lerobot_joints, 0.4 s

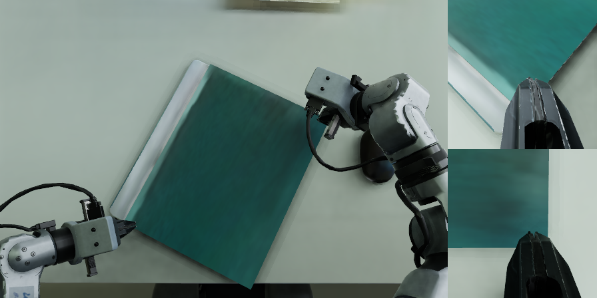R joints -61 -48 43 20 12 47 65, 341 -162 59, 13 35 -93, 89 -45 -4, 0. L joints 27 47 23 -31 -6 8 -72, 149 170 60, 25 -68 -69, -96 -25 -9, 0. Camera 144 10 702, 21 0 -98, 1 -100 0
{"right_j1.pos": -61.0, "right_j2.pos": -48.3, "right_j3.pos": 43.5, "right_j4.pos": 20.5, "right_j5.pos": 12.3, "right_j6.pos": 47.0, "right_j7.pos": 64.6, "right_grip.pos": 0, "left_j1.pos": 26.8, "left_j2.pos": 47.1, "left_j3.pos": 23.3, "left_j4.pos": -30.6, "left_j5.pos": -6.2, "left_j6.pos": 7.7, "left_j7.pos": -72.1, "left_grip.pos": 0}

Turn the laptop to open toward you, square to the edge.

{"right_j1.pos": -65.1, "right_j2.pos": -45.9, "right_j3.pos": 44.1, "right_j4.pos": 29.2, "right_j5.pos": 10.6, "right_j6.pos": 45.2, "right_j7.pos": 65.3, "right_grip.pos": 0, "left_j1.pos": 31.6, "left_j2.pos": 46.6, "left_j3.pos": 26.7, "left_j4.pos": -30.5, "left_j5.pos": -5.8, "left_j6.pos": 2.8, "left_j7.pos": -72.8, "left_grip.pos": 0}
